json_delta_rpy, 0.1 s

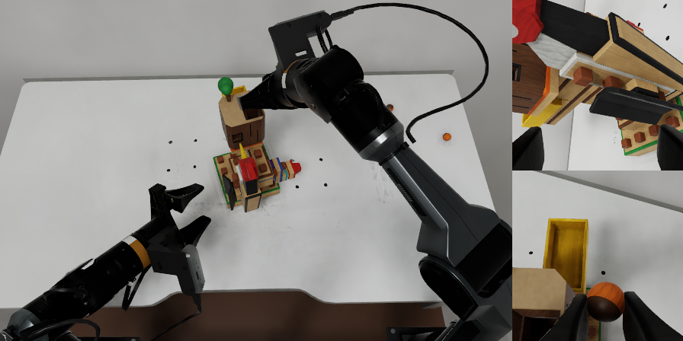R 413 -34 326, 61 23 -76, 35 -94 -1, 18. L 245 107 211, 69 -61 -38, -54 -8 -84, 65. Camera -1 4 850, 44 0 -90, -2 -100 -1

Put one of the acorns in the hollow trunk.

{"right": {"position": {"x": -3.4, "y": 6.0, "z": 0.1}, "rotation": {"roll": -0.1, "pitch": -0.1, "yaw": 0.5}, "grip": 0.14}}
